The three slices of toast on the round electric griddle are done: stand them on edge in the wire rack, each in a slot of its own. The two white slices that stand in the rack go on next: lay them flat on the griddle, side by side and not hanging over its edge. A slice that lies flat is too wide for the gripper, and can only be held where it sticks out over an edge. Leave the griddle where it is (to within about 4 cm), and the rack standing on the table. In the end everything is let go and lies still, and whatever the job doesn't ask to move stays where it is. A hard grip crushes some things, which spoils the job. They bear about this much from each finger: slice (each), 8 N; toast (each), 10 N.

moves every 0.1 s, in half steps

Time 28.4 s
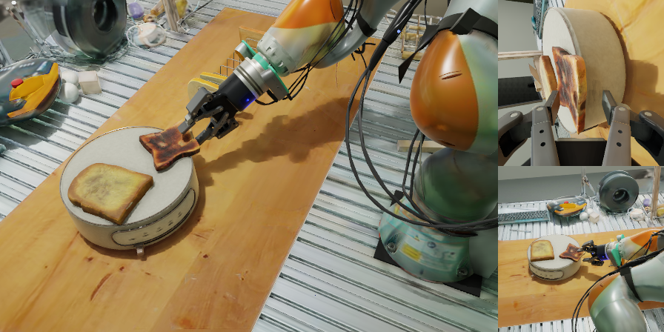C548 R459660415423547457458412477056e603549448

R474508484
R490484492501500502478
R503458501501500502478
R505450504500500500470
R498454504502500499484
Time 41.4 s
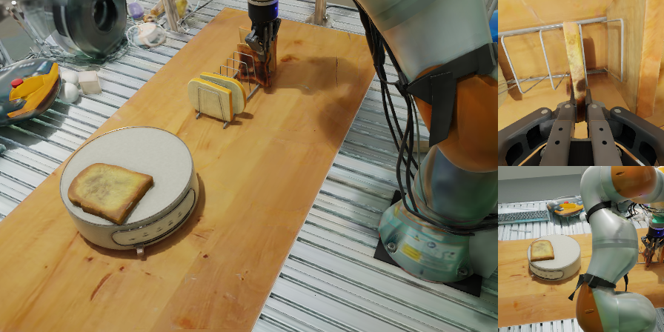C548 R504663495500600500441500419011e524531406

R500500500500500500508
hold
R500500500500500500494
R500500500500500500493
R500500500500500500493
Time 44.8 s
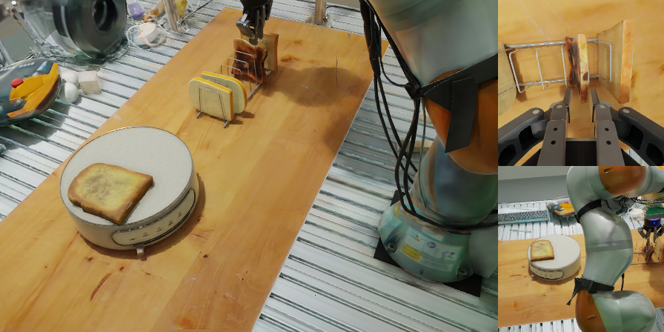C548 R499649495500599515447513416030e526523393

R489484483497468499540
R493486486496468498532
R494486487496470498521
R491484487497470499509
R491482487497468499500
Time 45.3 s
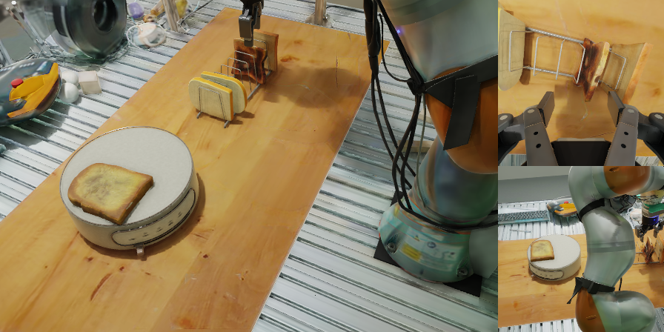C548 R497646492498599512475512404068e530520393

R491482487496468498500
R492484488496468498500
R492484488497468499500
R496490493500482500500
R498494497
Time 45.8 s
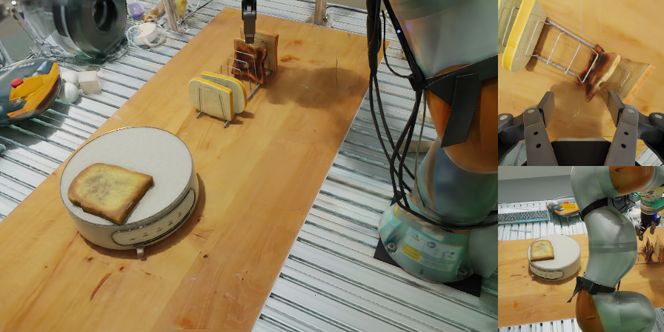C548 R496642490497599510498510401068e534518393

hold
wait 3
R486504490497496499500e496502501
R450512466498486497500e489506498
R403522428496472493500e479510490
R354534381493458493500e467516484
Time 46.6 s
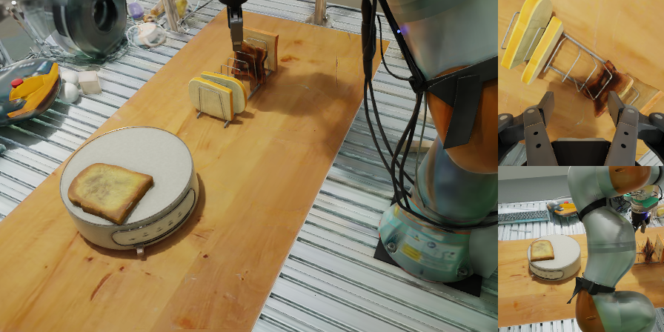C548 R483644481499600509512509401068e531519391

R326540342492446491500e459522479
R313540305493440490500e453524474
R309538272493434493500e452528468
R319532246491432494500e451530463
R340526231492434496500e449532460
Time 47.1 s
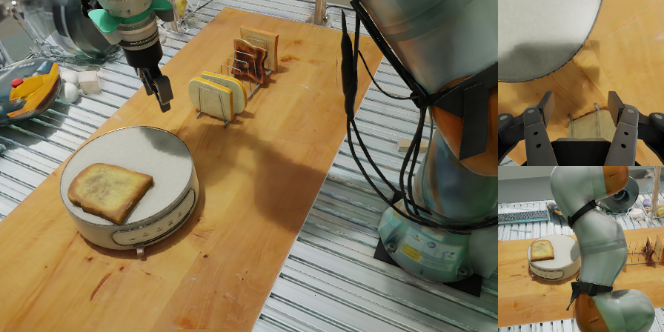C548 R440651430503600504561502421068e521525384

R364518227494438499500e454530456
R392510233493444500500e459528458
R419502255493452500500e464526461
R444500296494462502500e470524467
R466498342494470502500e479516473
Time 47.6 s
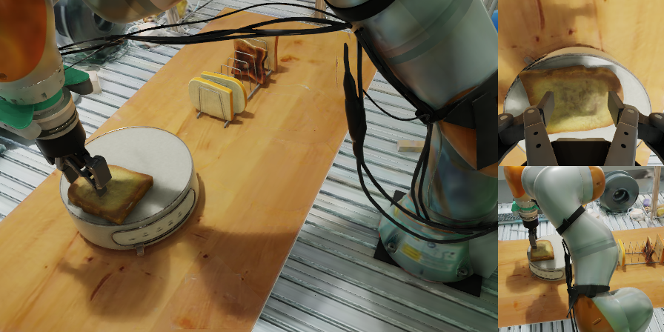C548 R417651372500600501588500453068e513531375

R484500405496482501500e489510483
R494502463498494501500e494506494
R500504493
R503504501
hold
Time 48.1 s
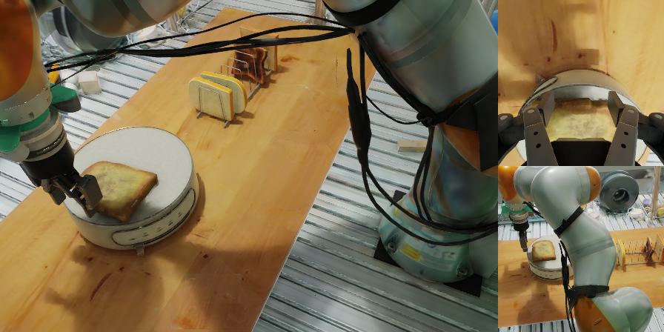C548 R416651363500600500591500458068e511531373

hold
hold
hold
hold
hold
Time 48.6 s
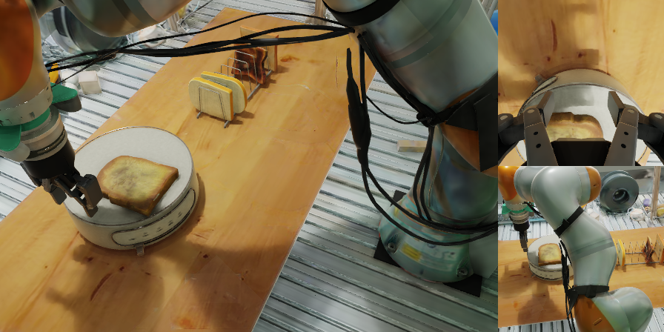C548 R416652364500600500591500458068e512531373

R513504508e506494506
R540510524500506500500e527474515
R566512537500512500500e545460523
R563508532502510499500e542464520
R533500516e523482509
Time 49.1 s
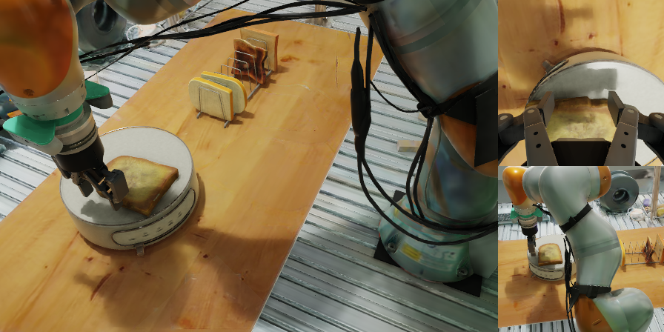C548 R426654369500600501588500452068e518526377

R507498500
hold
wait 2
R502510499498498501500
R503522498500496500500
R508530497499494498500
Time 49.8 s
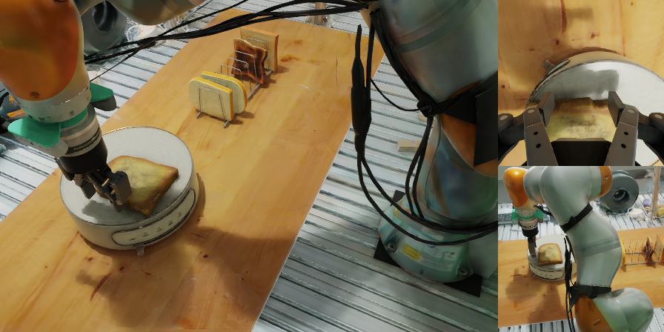C548 R427656369499600500589501454068e519525377

R507534496499494498500
R508534497
R511522509
R513514520
R515508529
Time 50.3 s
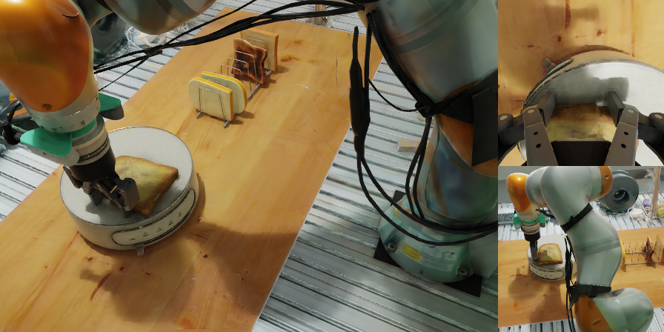C548 R429662370500600500590500456068e518526378

R513502530
R511498524
R505498525500510500500
R500500529500520500500
R499500527500518500500
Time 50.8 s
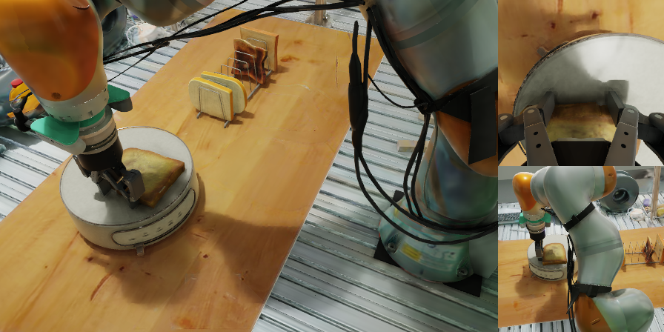C548 R431662376500600500586500449068e519525380

R499500527500520500500
R499500530500524500500
R499500527502518499500
R502500528502518499500
R505502528500524500500
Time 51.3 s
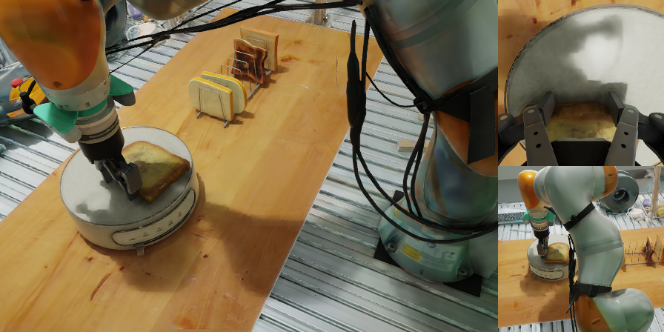C548 R430661382500600500575500434068e520525381

R506504523500518500500
R506502527500518500500
R506500527500524500500
R506500527502518499500
R515500522502508499500
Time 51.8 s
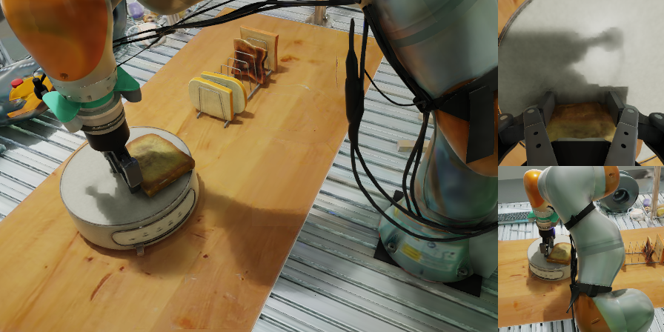C548 R432662387500600500564500423068e520525381

R522500519
R525498522
R524498525
R516498516
R517500518
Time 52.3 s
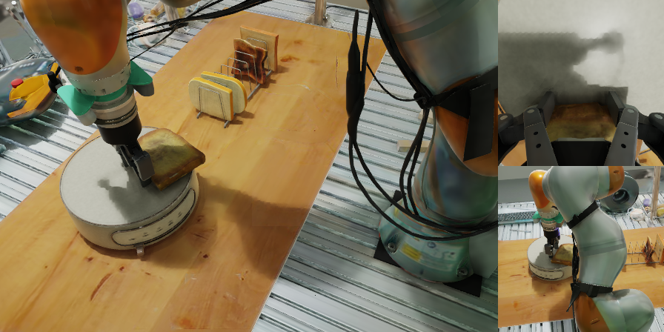C548 R437662391500600500563500422068e524522382

R520500518
R525500522
R525498522
R517498518
R506472508
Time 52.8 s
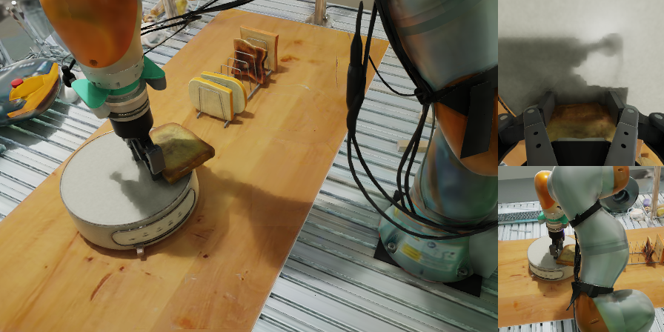C548 R442661395501600500563500422068e527520384

R497446499
R498446504489512502487
R506464508479524505487
R517476525476530504487
R520476523475530502500
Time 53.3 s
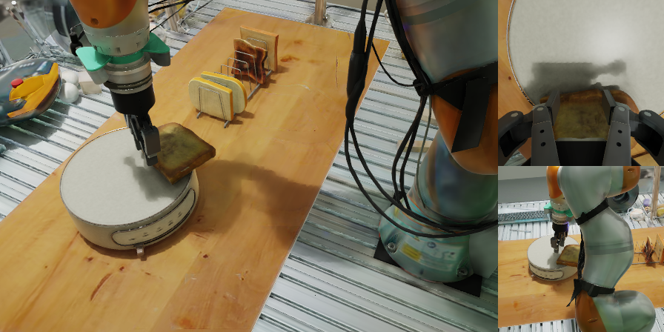C548 R443652396497599486549489414055e533517388

R520476518475530502500
R519478521475532502500
R521478520475532502500
R521478520475530502500
R520476518475530502500
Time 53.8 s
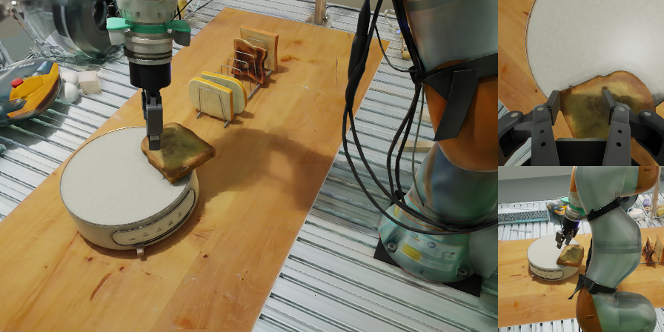C548 R447646399488593465525469408055e540516396

R518478519477530501500
R521478520476530500500
R521478517474530501500
R520478518475530502500
R520478518475530502500
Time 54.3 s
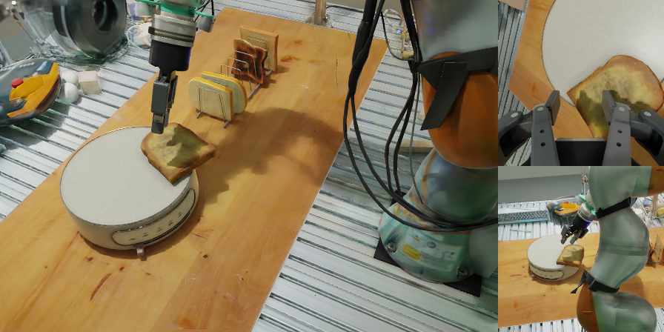C548 R450640402475583450502449414055e547515402

R521478517475532502500
R521480517474532501500
R521478517474530501500
R520478518475530502500
R515488514487518502500
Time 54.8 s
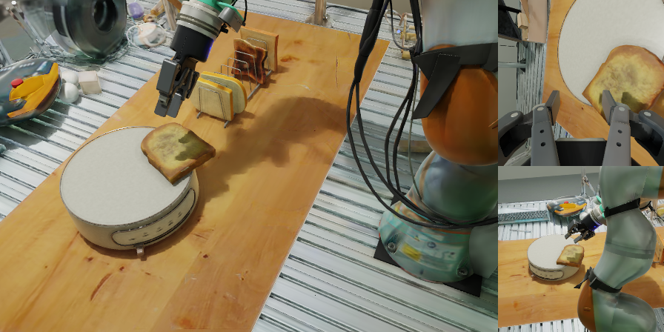C548 R454634406459570442483432429055e554514405

R510498508497506499500
hold
hold
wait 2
R507512507493506500500e501508516
R523538523477520498500e508524550
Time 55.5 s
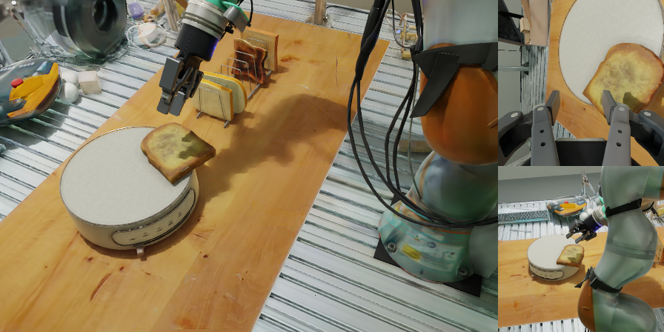C548 R455635407456568441480429433055e556515408

R543568546461536500500e518546591
R556582558452546501500e535560612
R556572554455546501500e544560605
R541548535467532501500e538546574
R519522511484514501500e518524534
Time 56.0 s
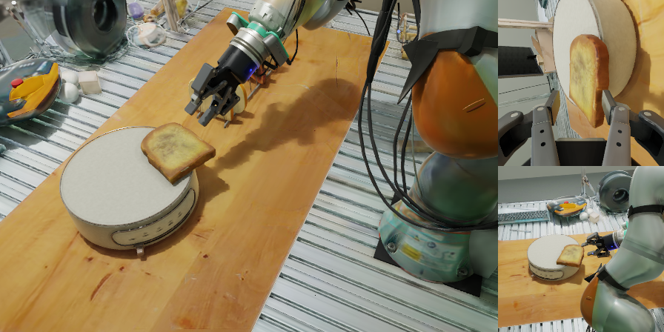C548 R465648418436548440465412467055e563525427

R504506499
hold
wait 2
R498512497
R497524495500502500500
R497532495
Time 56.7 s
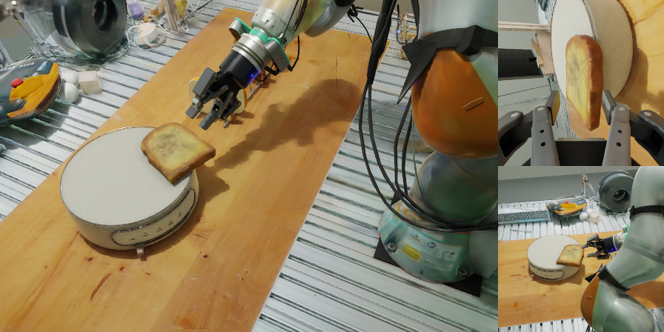C548 R465651418434547441465412468055e563527429

R497530492499504498500
R497532492
R498530489498504501500
R490522485
R485516481
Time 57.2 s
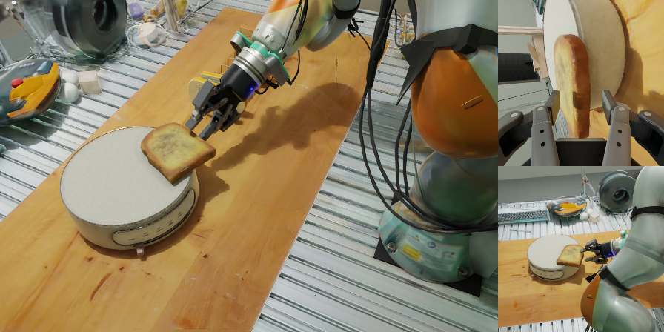C548 R463658416432547443465412470055e562530432

R479512480
R477512477
R479512476
R481512479
R493486490499498498479
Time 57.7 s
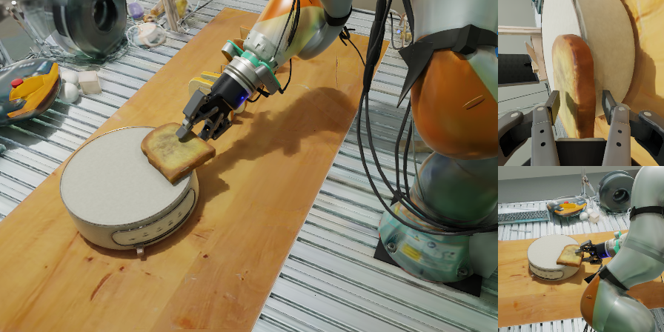C548 R459660412433547443464411470055e560531432

R504460499499498498479
R502448503503500501471
R497452502503500501485
R494462499501500502474
R493470497503500501482
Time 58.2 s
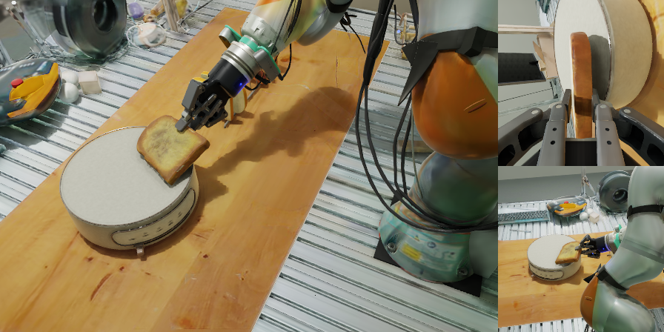C548 R459650412433547443464412470020e562525427

R495478496500500500483
R496480498
R499464498
R498446501
R506438523514494493500
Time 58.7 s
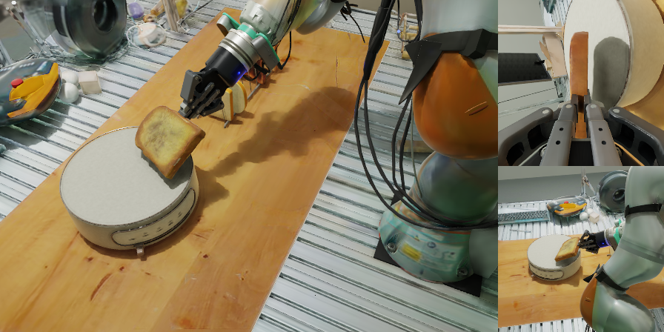C548 R459642411434548442463412470009e563520421

R514440546527490482500
R513432561533490480500
R511430560531490482500
R513432559531490482500
R510434558531488482500
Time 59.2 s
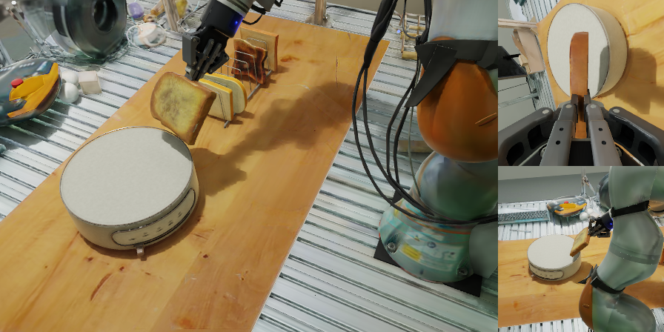C548 R464628425451572451451431447009e564511405

R511434555531488482500
R511434555530490480500
R511432555530490480500
R509432557528488481500
R511434555528488481500
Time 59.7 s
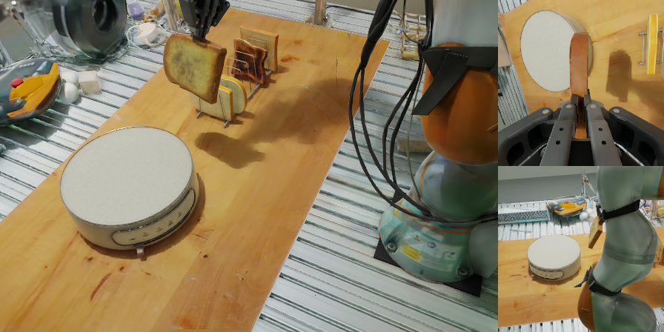C548 R470614439472590468446457428009e562508397

R511436555528490481500
R501460531518494490500
R494484509506498498500
hold
hold
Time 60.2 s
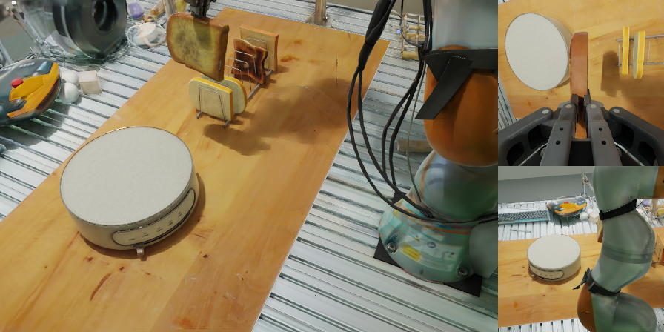C548 R470607444479595476446468422009e559508396

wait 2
R505516525505498497500e492506510
R524554585515496490500e475518531
R545594648525492480500e456536556
R563616679530490473500e443550570
R559608663528490474500e445552566
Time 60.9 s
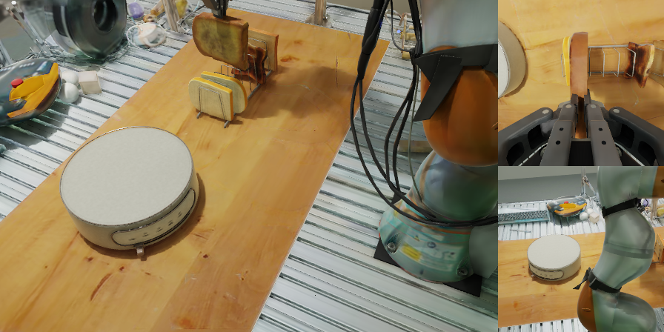C548 R481624474494600495449493415009e552514405

R542578609517492482500e462538547
R516536542504496492500e481520522
R502510511
hold
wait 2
R498504501495500503500
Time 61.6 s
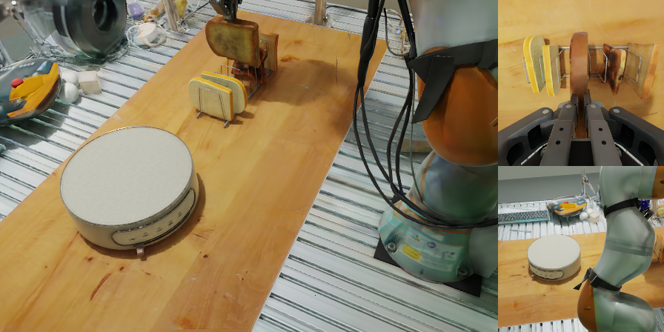C548 R484631484500600499451499413009e548519410

R498510501488500508500
R505522504491500504500
R506532506
R499534498
R502534496
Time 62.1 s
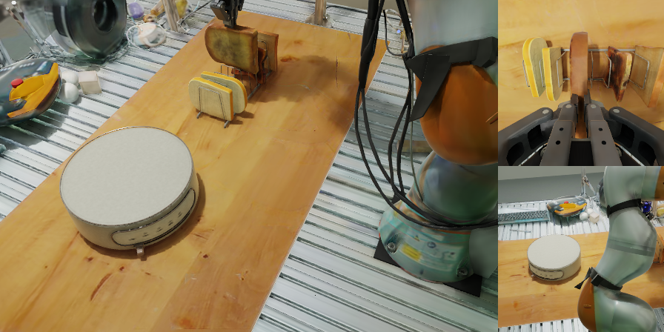C548 R484636484497600495451494413009e548521414

R502534496
R502532496
R502534496
R502534496
R503524498
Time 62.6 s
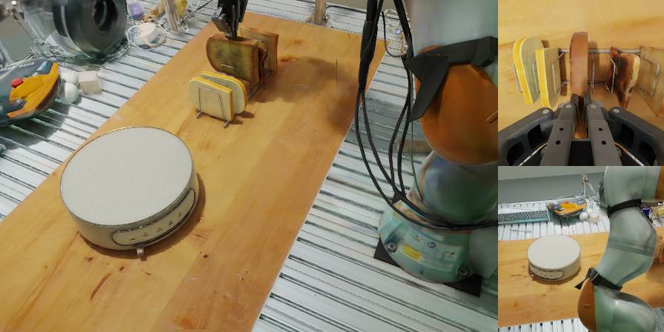C548 R484644484497600495451494413009e547522415

R503524498
R500528500
R503534498
R503534498
R503534498
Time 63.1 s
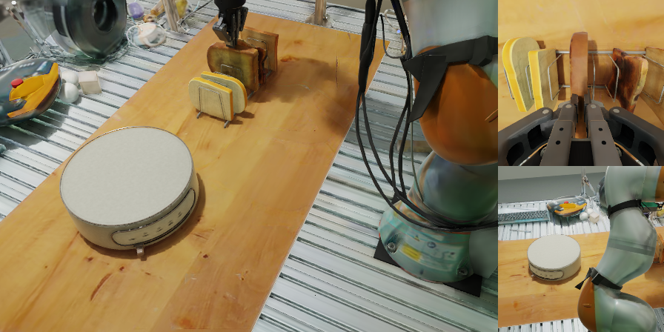C548 R484650484497600495451494413009e546524417

R503534498
R503534498
R503534498
R503524498
R505510497500502500518
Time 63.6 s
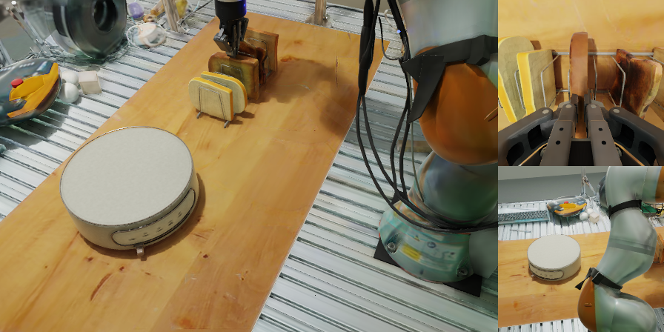C548 R484657484497600495451494413009e545525418

R502502499500502500518
R502470499500500500517
R502440499500500500506
R502420474508500497500
R504416449514500495500
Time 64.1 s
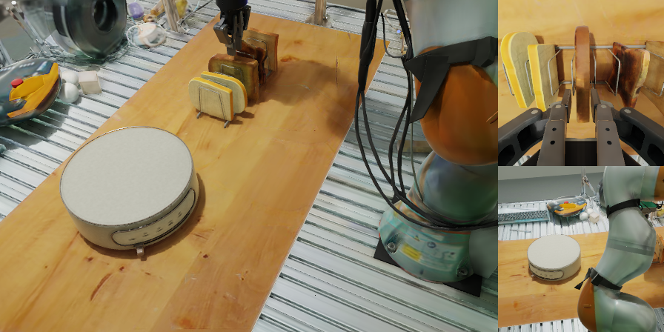C548 R486647481499600497450497413027e547522414

R497444453509498496500
R497474485
R506498498
R504500499
hold
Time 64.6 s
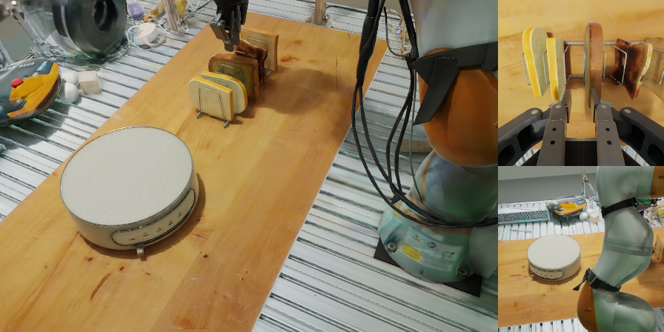C548 R485642477500600500451500413027e548517407

hold
hold
hold
hold
hold
